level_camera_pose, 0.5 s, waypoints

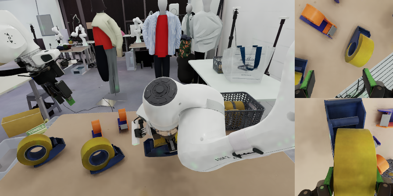R 56 418 486, 12 83 55, -17 -53 83, 58. L -341 291 571, 30 95 11, 81 -19 -56, 74. Camera 569, -3 45 89, 100 7 0
R514604372512583555483447583058 L415573393530595511581481444074

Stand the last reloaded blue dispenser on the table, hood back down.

R520605365502600504471496596019 L383571384508598517598495482080
